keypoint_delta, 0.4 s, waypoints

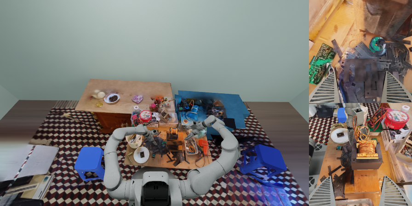R 333 1161 575, -57 82 3, 8 2 100, 119. L 24 1380 600, 34 93 13, 34 0 -94, 113. Camera 1460, 1 76 65, 100 -2 0

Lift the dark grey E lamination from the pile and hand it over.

R500500500499500496500500505 L496544504510492491503504498
